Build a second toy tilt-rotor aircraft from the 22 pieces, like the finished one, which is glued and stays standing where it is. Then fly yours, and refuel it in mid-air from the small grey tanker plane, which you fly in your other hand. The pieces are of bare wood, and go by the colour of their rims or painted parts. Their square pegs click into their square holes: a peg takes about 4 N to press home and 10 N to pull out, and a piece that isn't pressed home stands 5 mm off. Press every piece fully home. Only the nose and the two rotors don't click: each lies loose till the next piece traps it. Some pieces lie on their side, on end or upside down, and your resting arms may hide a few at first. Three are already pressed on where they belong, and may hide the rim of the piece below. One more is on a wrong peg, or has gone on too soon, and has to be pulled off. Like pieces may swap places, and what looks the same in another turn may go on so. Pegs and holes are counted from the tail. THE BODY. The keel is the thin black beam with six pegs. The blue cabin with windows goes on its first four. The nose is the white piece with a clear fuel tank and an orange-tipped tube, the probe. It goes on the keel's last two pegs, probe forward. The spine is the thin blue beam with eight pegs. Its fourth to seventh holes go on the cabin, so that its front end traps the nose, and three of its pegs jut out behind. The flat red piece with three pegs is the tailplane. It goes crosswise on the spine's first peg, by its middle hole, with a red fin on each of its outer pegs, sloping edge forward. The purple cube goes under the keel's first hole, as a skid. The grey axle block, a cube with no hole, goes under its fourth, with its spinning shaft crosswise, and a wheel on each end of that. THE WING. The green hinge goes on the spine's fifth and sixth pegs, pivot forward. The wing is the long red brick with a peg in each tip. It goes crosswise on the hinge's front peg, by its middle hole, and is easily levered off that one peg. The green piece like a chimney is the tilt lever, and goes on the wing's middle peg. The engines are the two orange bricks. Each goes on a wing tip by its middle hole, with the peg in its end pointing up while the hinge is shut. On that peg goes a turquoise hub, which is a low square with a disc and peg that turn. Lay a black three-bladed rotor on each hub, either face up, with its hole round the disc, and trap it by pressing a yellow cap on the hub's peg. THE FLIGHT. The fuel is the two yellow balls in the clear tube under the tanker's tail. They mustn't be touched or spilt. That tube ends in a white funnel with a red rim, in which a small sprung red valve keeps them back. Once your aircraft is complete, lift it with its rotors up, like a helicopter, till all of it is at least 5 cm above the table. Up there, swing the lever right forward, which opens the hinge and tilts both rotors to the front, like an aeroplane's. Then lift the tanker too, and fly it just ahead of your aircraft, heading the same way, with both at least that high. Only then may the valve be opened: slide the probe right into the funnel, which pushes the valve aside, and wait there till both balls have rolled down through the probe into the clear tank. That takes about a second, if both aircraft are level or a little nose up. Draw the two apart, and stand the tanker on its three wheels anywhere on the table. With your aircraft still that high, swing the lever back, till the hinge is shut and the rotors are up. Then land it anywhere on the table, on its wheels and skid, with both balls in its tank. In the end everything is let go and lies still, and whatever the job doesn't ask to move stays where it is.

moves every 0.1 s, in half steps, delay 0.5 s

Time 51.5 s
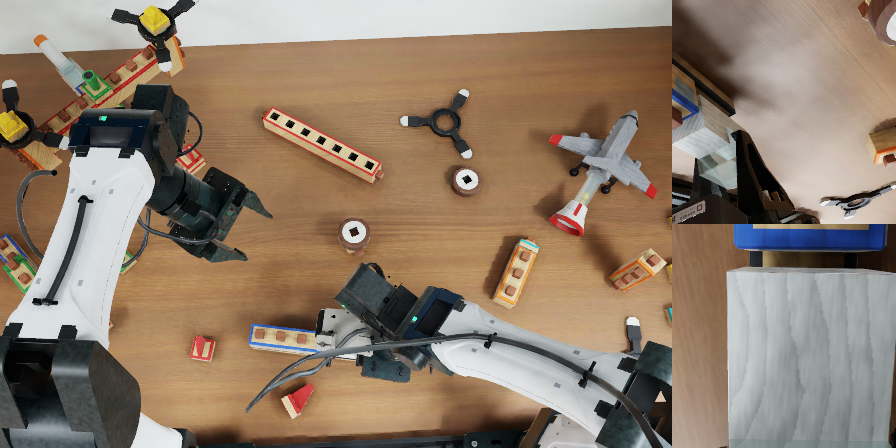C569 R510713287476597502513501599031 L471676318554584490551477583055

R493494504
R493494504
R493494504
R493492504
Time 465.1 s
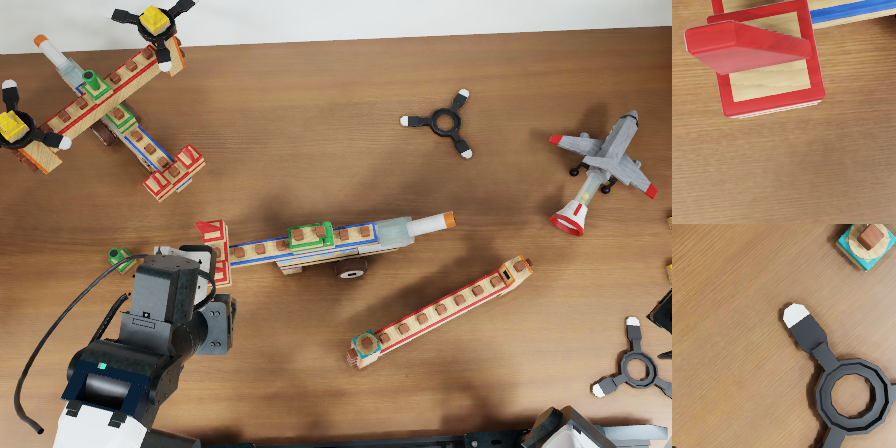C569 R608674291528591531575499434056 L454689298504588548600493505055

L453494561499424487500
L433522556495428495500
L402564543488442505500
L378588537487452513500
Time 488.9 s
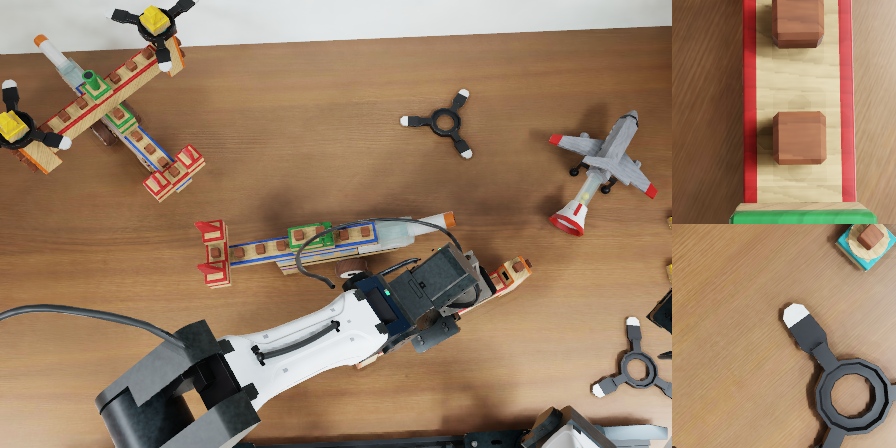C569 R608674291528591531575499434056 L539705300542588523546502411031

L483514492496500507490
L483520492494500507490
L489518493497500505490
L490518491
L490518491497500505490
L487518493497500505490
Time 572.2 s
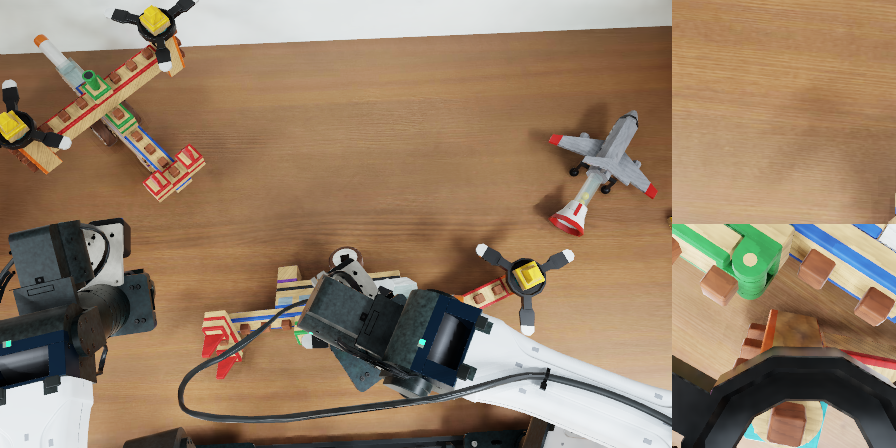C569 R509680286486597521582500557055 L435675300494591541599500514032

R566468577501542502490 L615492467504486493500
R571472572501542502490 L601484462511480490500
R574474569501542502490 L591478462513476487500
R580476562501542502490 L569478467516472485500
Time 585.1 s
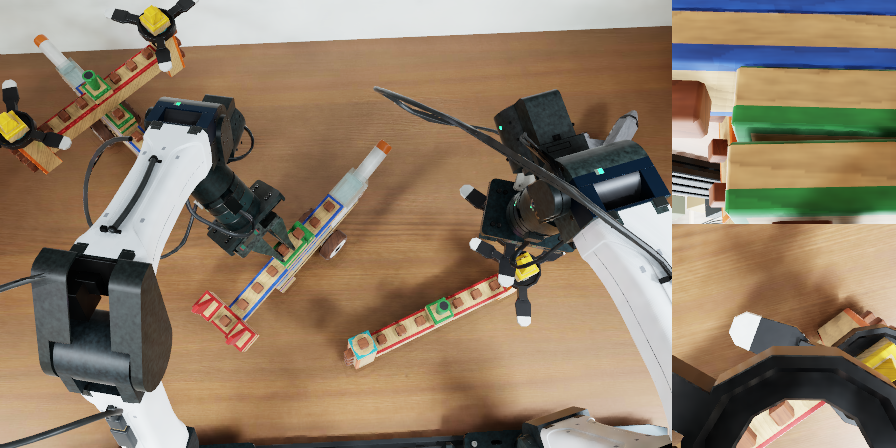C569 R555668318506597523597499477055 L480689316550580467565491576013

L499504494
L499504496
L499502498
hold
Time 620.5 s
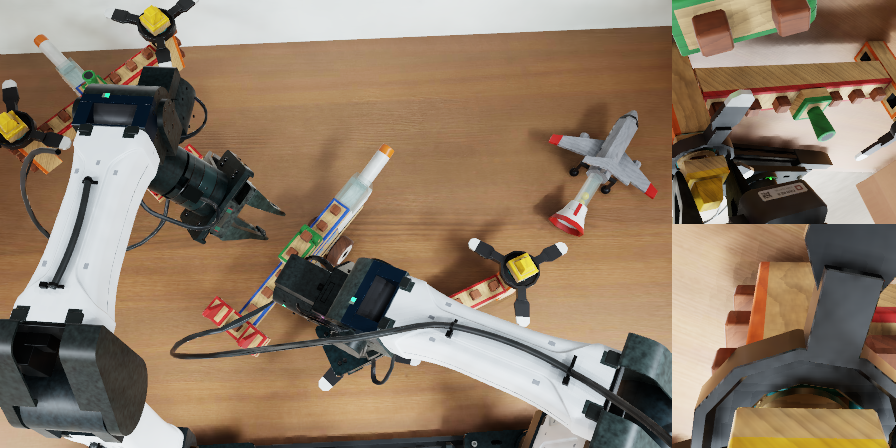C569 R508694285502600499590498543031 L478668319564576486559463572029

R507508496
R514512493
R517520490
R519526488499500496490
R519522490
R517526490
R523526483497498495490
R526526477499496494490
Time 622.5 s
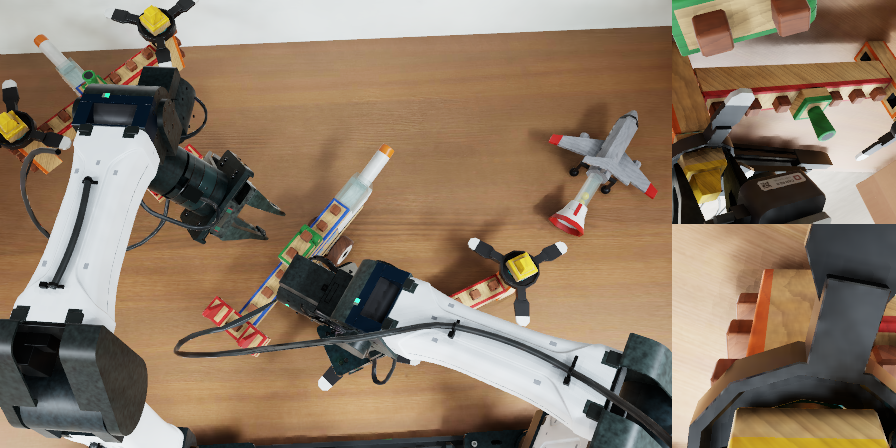C569 R508696285500600500591500542031 L478668319564576486559463572029

hold
R504500499
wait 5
R502500500502500500514
R502500500502500500508
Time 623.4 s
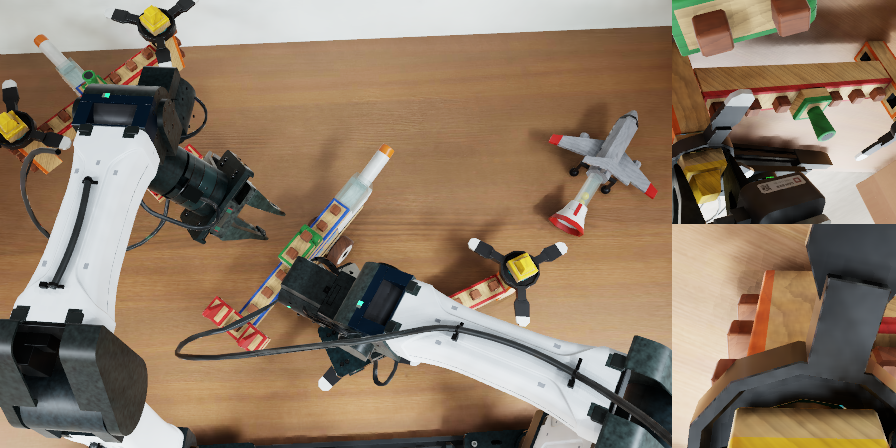C569 R508696285499600500590501543031 L478668319564576486559463572029

R502500500500500500506
hold
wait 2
R493486503500502502500
R486472505501502506500
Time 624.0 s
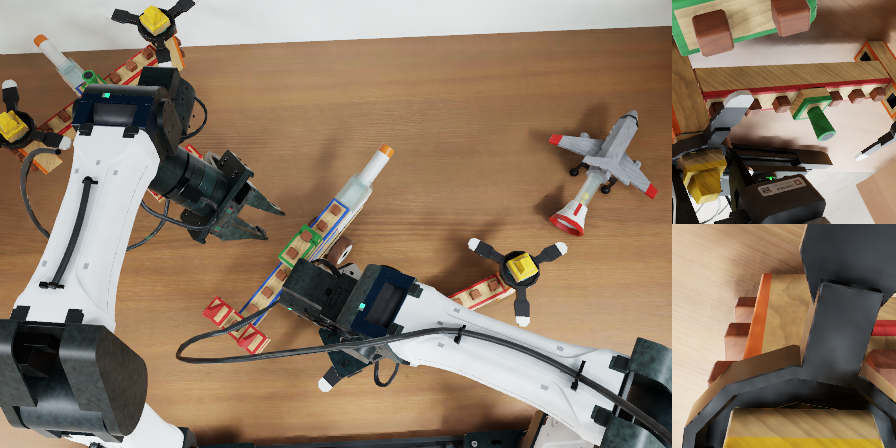C569 R508696285499600502590500543038 L478668319564576486559463572029

R479438510502502509500
R472406514503502513500
R474408512503502513500
R486426505502502509500
R499454498499502504500
R499468498500502502500
R494476501
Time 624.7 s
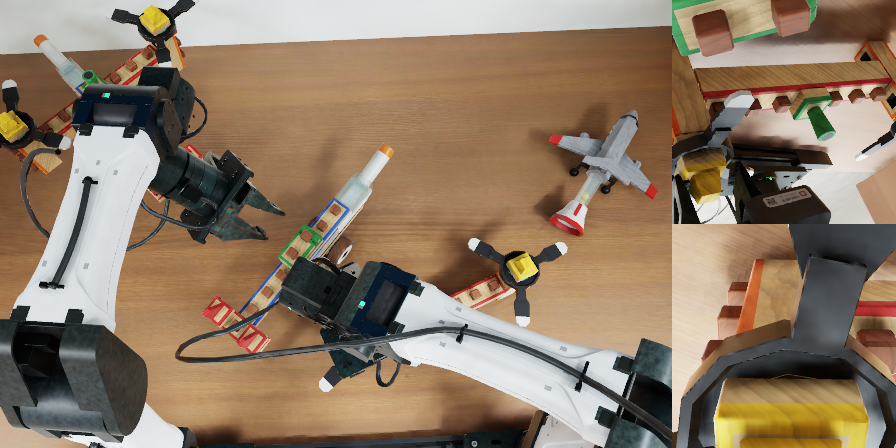C569 R508690285500600501590500543038 L478668319564576486559463572029

R489478504501502506500
R486478505502502509500
R486478505502502509500
R486478505502502509500
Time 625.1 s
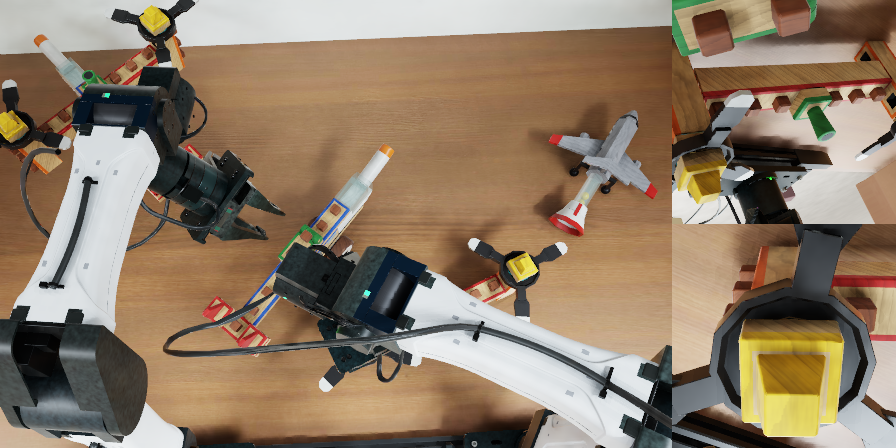C569 R509684285501600501590499543038 L478668319564576486559463572029

R486480505502502509500
R489482504501502506500
R494488501
R496494499
hold
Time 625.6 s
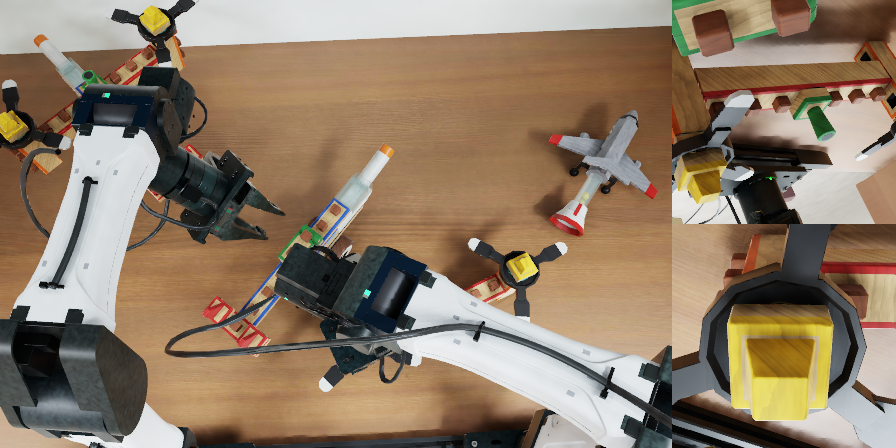C569 R509684284502600500590498543038 L478668319564576486559463572029

hold
hold
R495490503501500502500
R492478508503500505500
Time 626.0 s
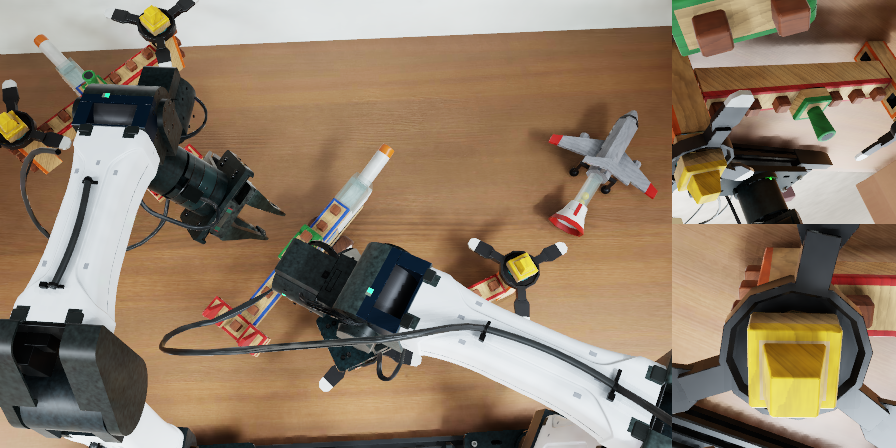C569 R508681285499600501590500543038 L478668319564576486559463572029

R507478516501498502500
R522484520498496500500
R543492535494480499519
R551496545494464501519
R558498549493440504510
R561500545492422508500
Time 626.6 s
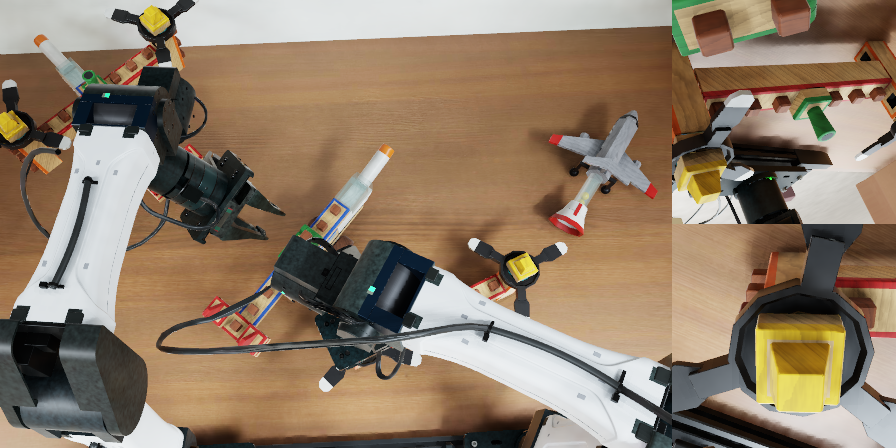C569 R507679286498600502590501543038 L478668320564576486559463572029

R565502538493408511500
R567506530493400513500
R569510520495396513500
R569514514494394515500
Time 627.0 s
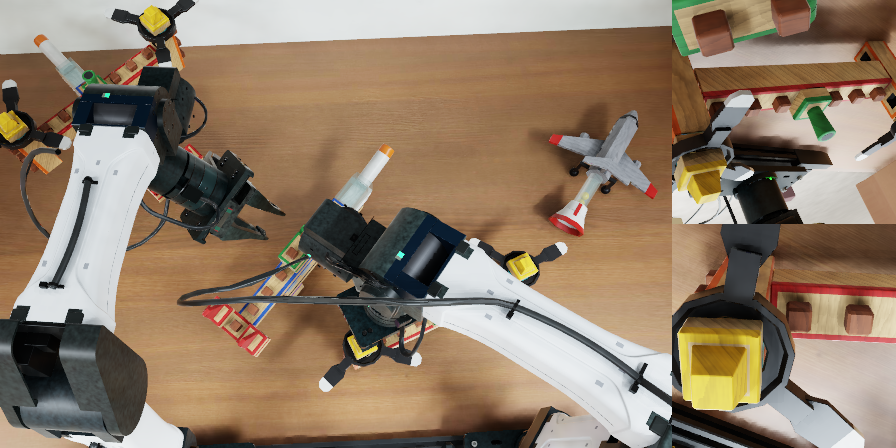C569 R515677292498600500588502548057 L478668320564576486559463572029

R568514508498394518500
R565514505501394521500
R560512500505396522500
R555512494507398522500
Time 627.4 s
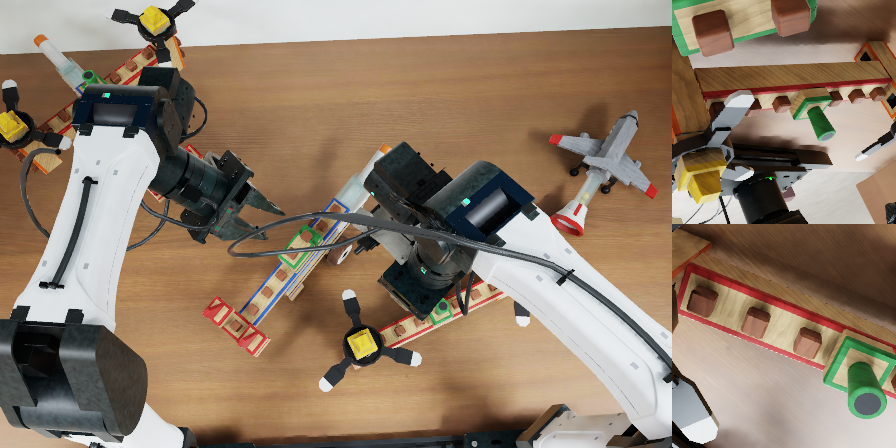C569 R526675301493600497565507576057 L478668320564576486559463572029

R542512489507404522500
R532514487508410520500
R518514484504424517500
R510516482503438515500
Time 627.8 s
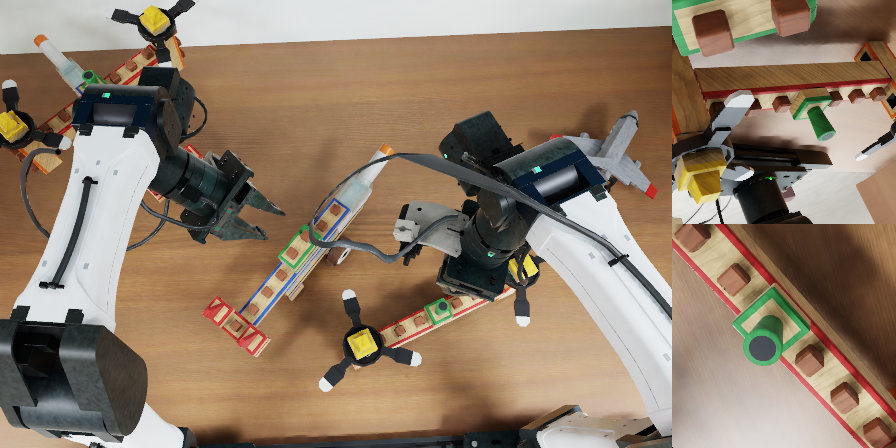C569 R538674306487599495525508596057 L478668320564576486559463572029

R502516484499454512500
R496516483498464510500
R496516483494476507500
R497516485493486504500
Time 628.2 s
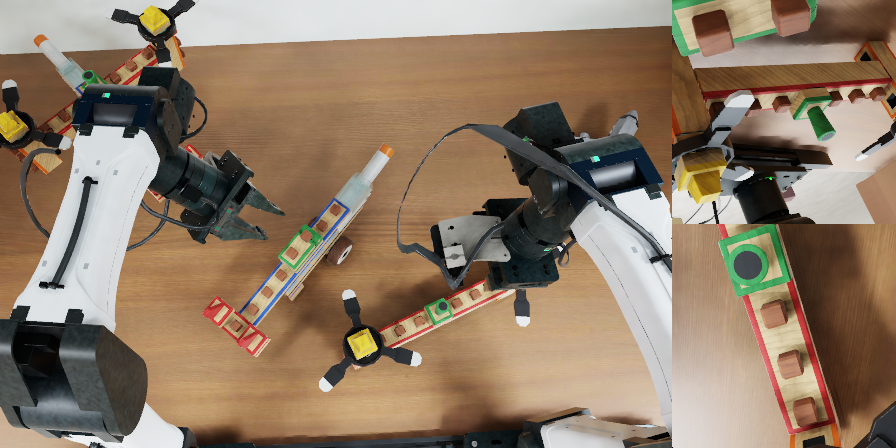C569 R546673307481598495483502599057 L478668320564576486559463572029

R497516485493492504500
R499516485491496504500
R499516485491496502500
R498514489493498503500
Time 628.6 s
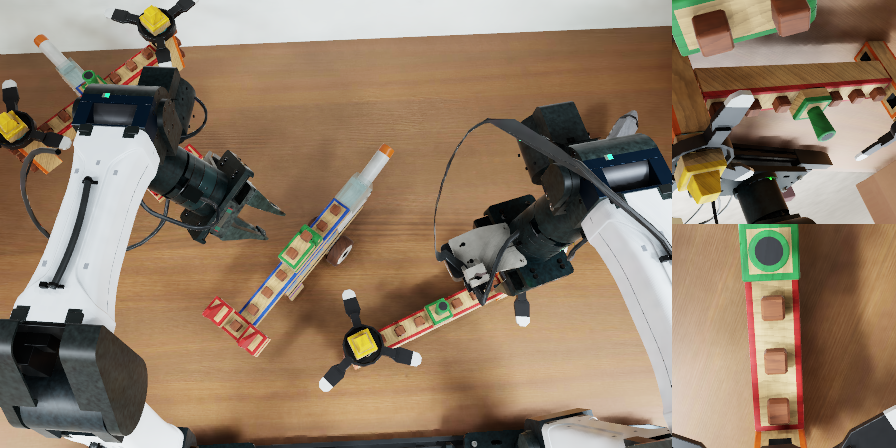C569 R547673306478597494462497592057 L478668320564576486559463572029

R499510494
R499506498
hold
hold
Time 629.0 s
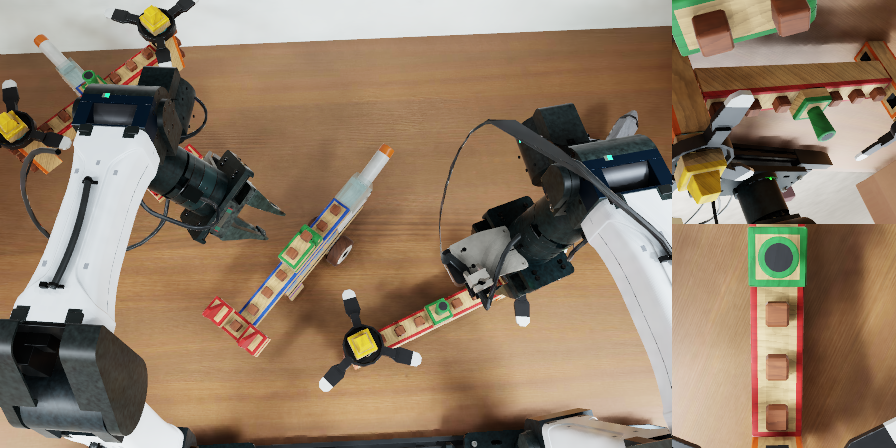C569 R547674305477597492458498591057 L478668320564576486559463572029

hold
hold
hold
R496512493498498500500
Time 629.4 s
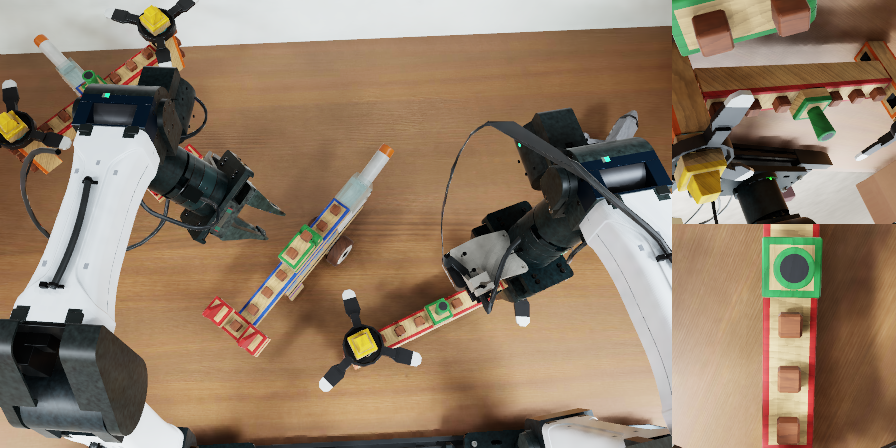C569 R547674304476597490457499591057 L478668320564576486559463572029

R491522486496496499500
R479544475492494498500
R468558470494494499500
R464560471
R464554477
R469534491504506499500
R476522496506508499500
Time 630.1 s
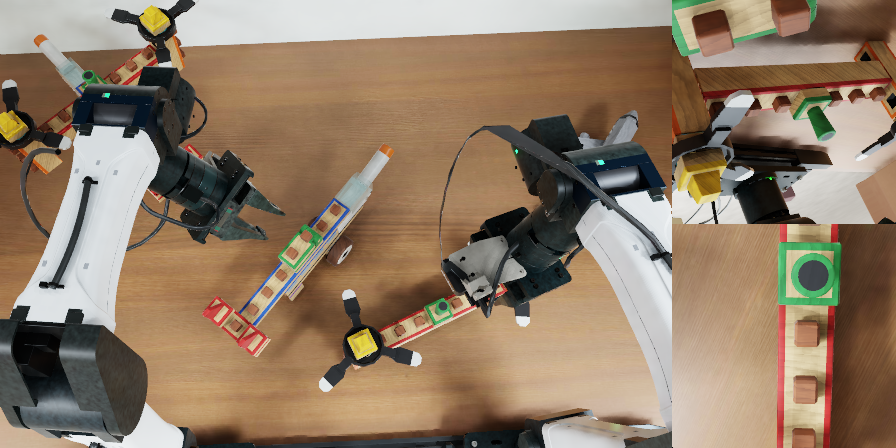C569 R546678302477596487457502590057 L478668320564576486559463572029

R483506504508508502500
R488498507508508502500
R492508498504504501500
R495524486499502498500
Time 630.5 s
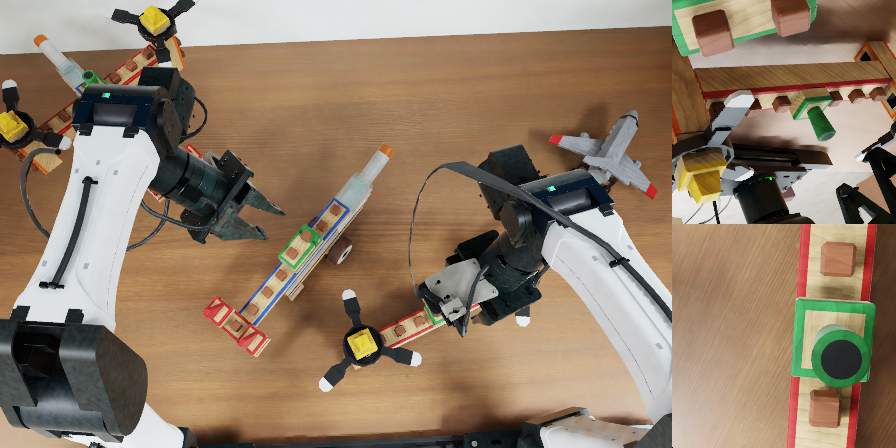C569 R541689299478596483453505588057 L478668320564576486559463572029

R495550478495500497500
R495568478493500496500
R493570484495500497500
R489564493499502498500
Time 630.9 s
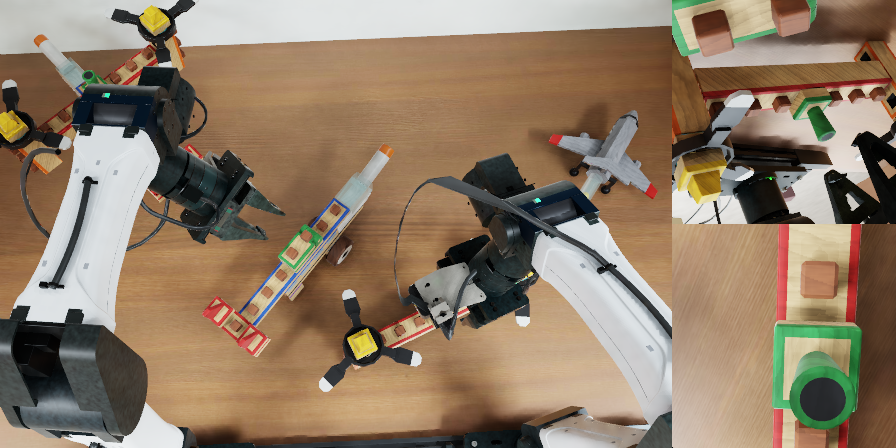C569 R539692300477596487457502590057 L478668320564576486559463572029

R488550499
R493552486497500497500
R499548479491500494500
R494530499
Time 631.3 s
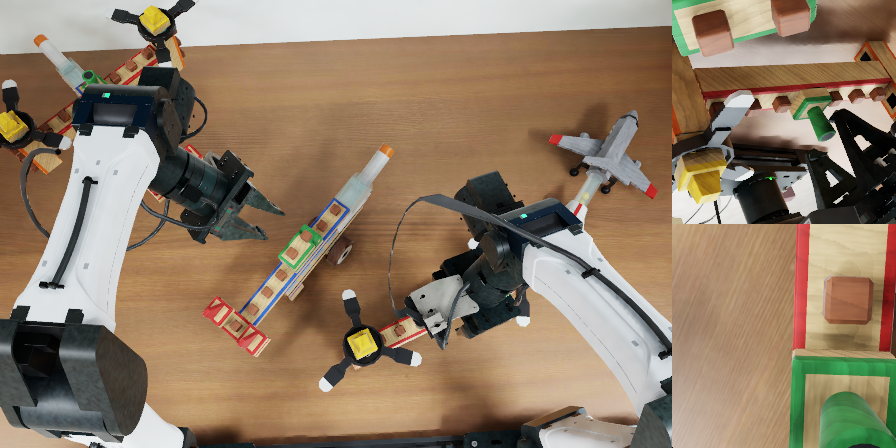C569 R539701297478596484456505590057 L478668320564576486559463572029

R492516508504502499500
R491508512508502502500
R491502510506500499500
R495500505
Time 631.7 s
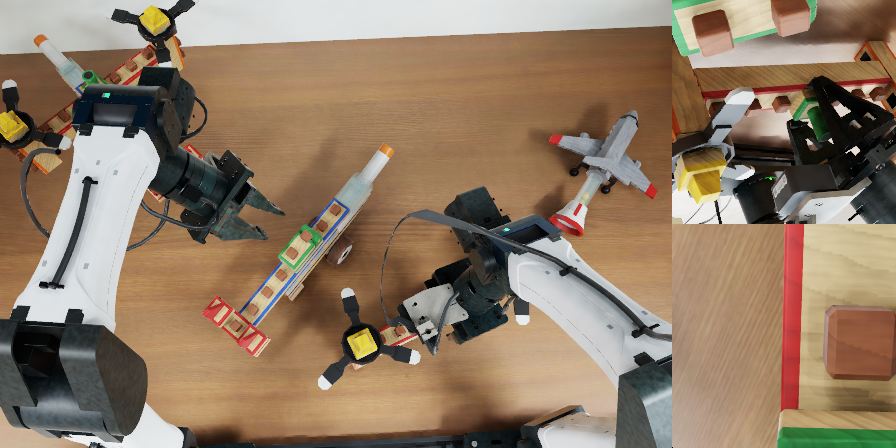C569 R537710297477596485457503590057 L478668320564576486559463572029

R495498503
R495498503
R495498503
R495498503
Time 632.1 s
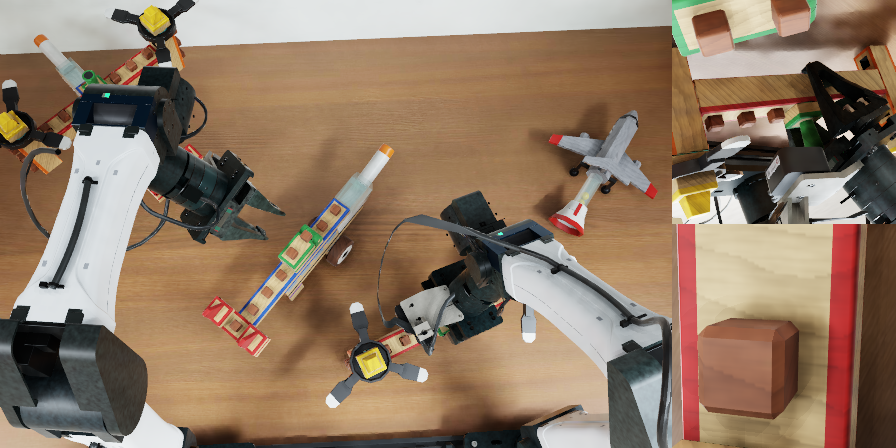C569 R537713298476596487457502590057 L478668320564576486559463572029

R499498504
R501498506
R501498506
R501498506
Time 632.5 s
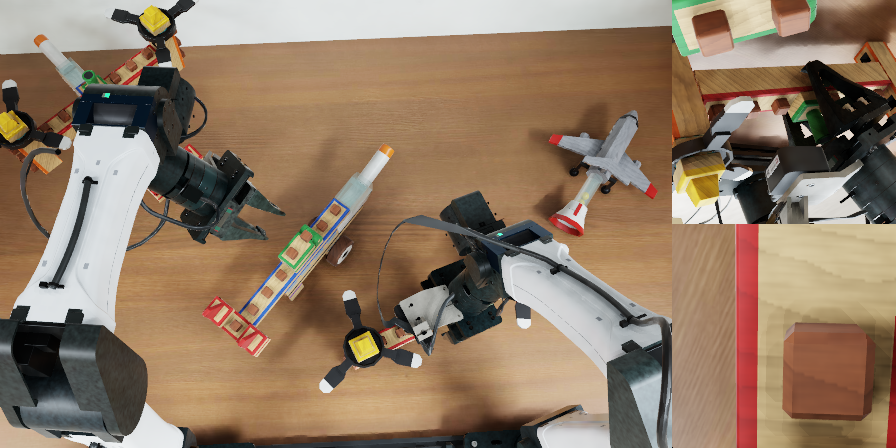C569 R536713298476596487457501590057 L478668320564576486559463572029

R499498506
R499498504
R499498504
R499498504501500502460
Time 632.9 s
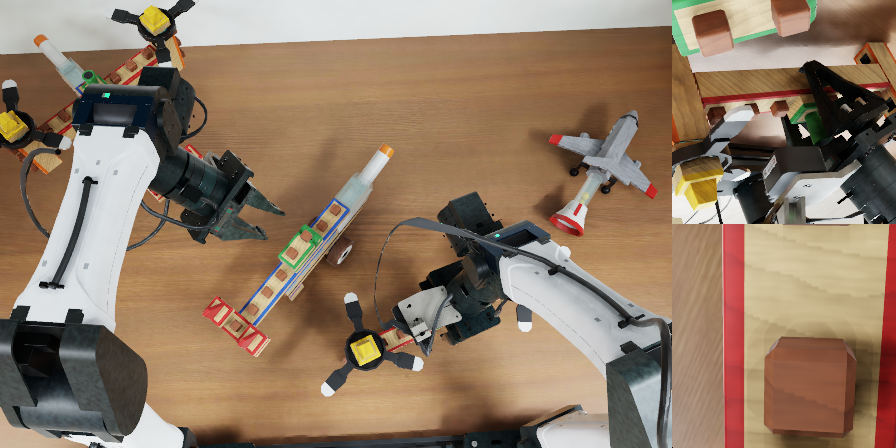C569 R536713298477596487457502590057 L478668320564576486559463572029

R499498504501500502460
R500498502500500502464
R500498498498500500469
R500498500500500502469
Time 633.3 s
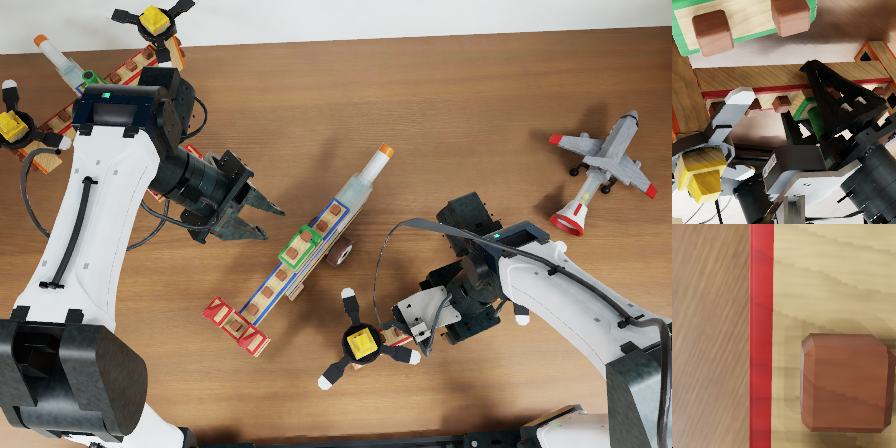C569 R536713298477597488457501590057 L478668320564576486559463572029

R500498502500500502469
hold
hold
hold
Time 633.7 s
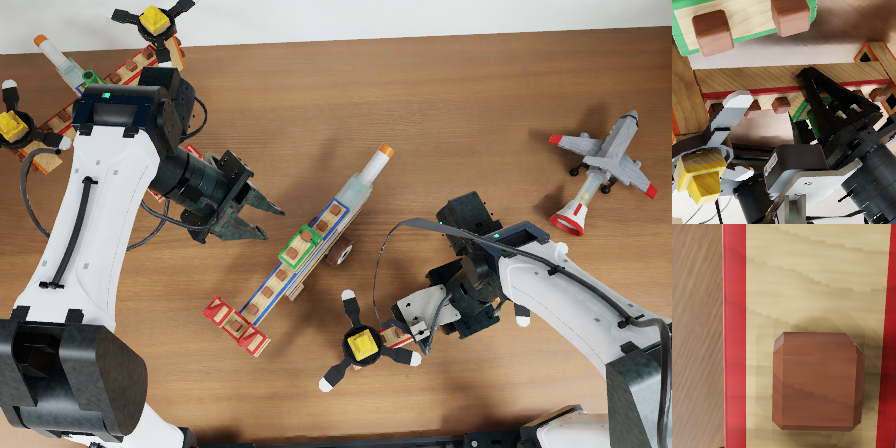C569 R536713299477597489457500590031 L478668320564576486559463572029

hold
R496488507503500503490 L491498494503500503500
R494476515507500504490 L483500486507500504500
R491444522511500505490 L457500471522504511500
R486414532515500506490 L435498462539510519500
R485384538519500508490 L411498452558518534500
R485370540520500509490 L397508449568526545500
R486366532519500508490 L386520444566532559500
R490364524517502508490 L379530445564534568500
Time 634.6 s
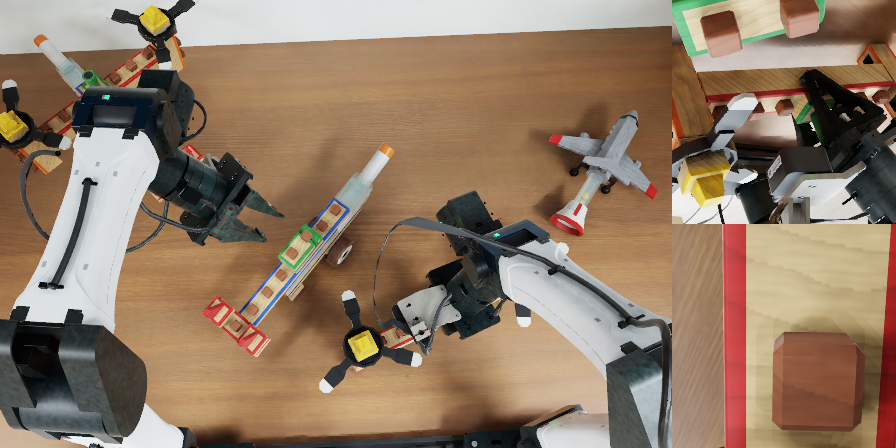C569 R536711298478597487457502590031 L476670318563576487560463571029

R490368514515502508490 L379534447556536577500
R491372510515502508490 L378536449549534581500
R484392508511508505490 L391532458537530579500
R478412507506512501490 L402528463526526574500
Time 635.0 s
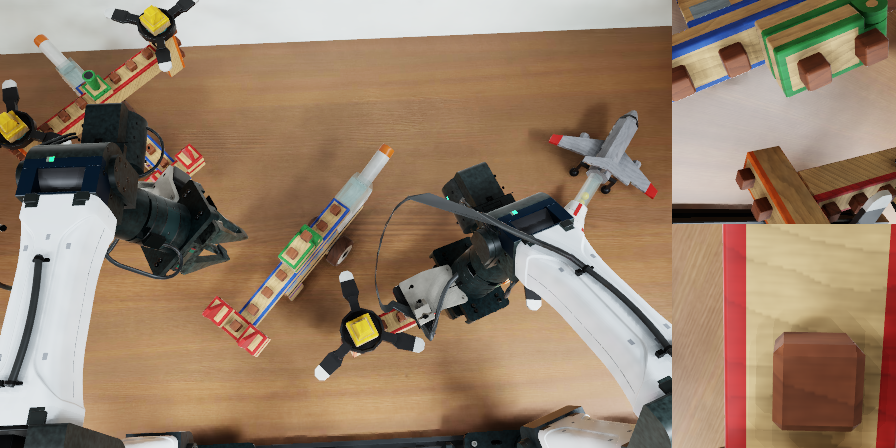C569 R535695302476597491457498590031 L464669312551586507569454556029

R459440517501524496490 L422518473516522561500
R445462532496534491490 L437512481509518549500
R434480546497550487490 L453506491506512536500
R430488551499560487490 L466504496502510527500
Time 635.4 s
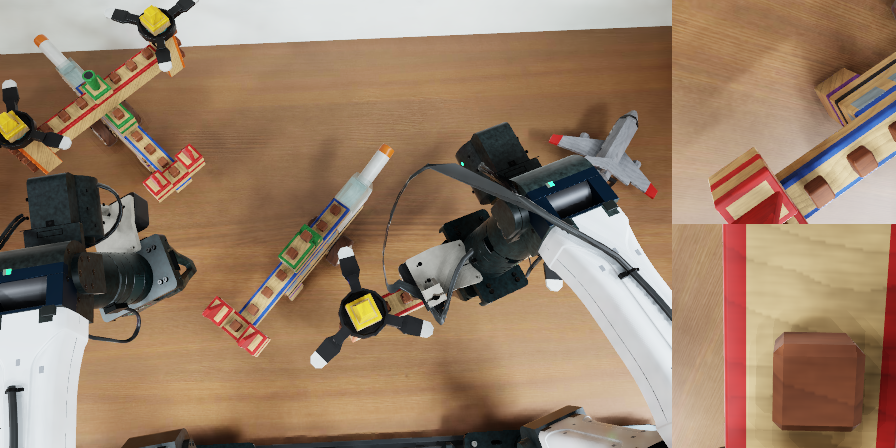C569 R534672304474597495458493590031 L445673303519592534591471529029

R426490551502568490490 L476502496502506519500
R423492550504574491490 L482502496501502513500
R415492548507576496490 L486502497500500508500
R411494547509576498490 L488502497501500506500
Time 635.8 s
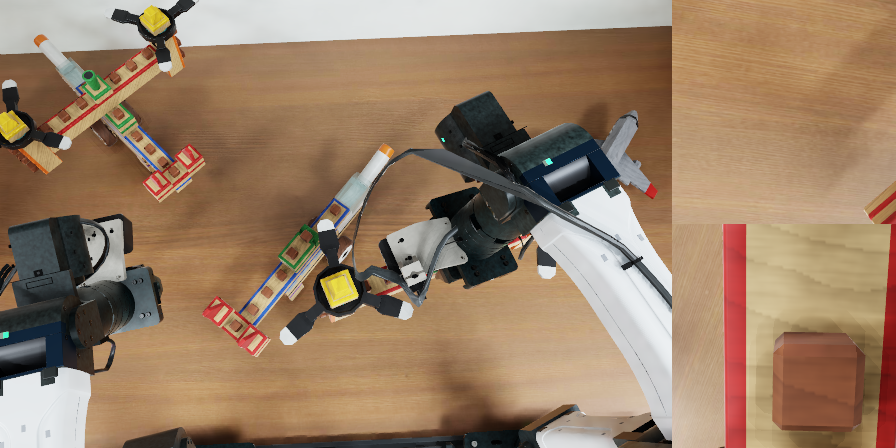C569 R525664307477597497467495594031 L436674300499591541598493518029

R413496539510576500490 L490502498501498506500
R412498533512576503490 L490502498501498506500
R424502525511570505490 L492502498
R435504524511566505490 L496500499
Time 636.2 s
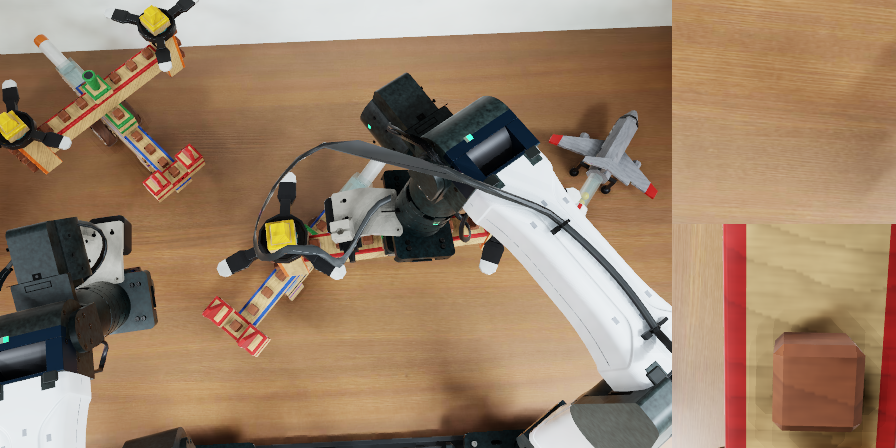C569 R512664314482598502496497600031 L435674300496591541599497515029

R448510519509558504490
R453516516511552505490
R473534512510546502490
R490550508508542500490
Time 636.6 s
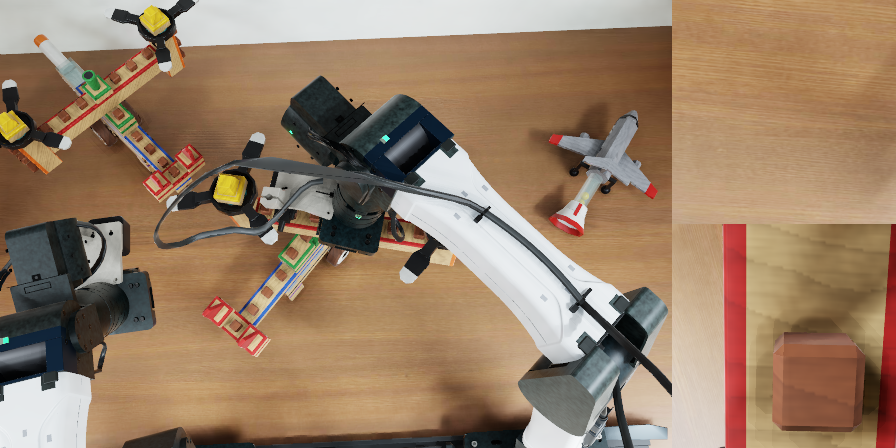C569 R497666318484598510527495596031 L434675300494591541599499516029

R510566509505534497490
R516564510505524497490
R509538512508516500490
R505514515511510505490
